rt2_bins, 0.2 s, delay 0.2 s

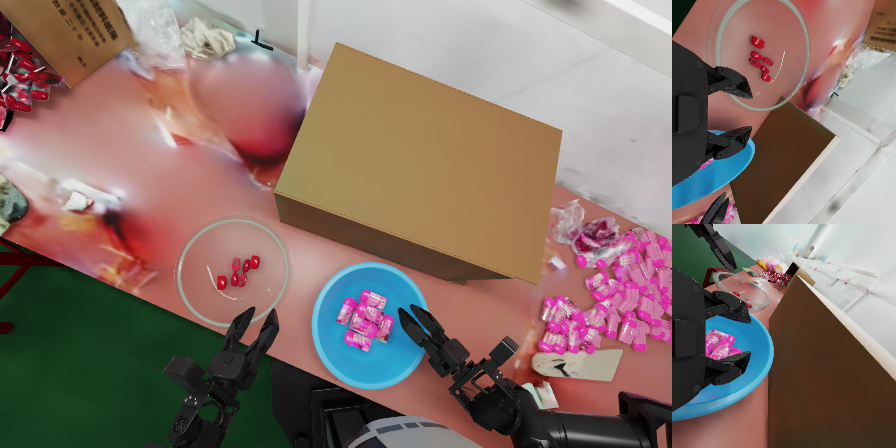R 276 -93 182, 75 45 -49, 4 -77 -64, 55. L 296 259 184, 77 -39 -51, -8 -85 53, 54. Camera 350 185 910, 20 -15 -97, -6 -99 14

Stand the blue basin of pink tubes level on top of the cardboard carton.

0 122 120 126 127 131 124 104 126 122 126 127 131 124 102
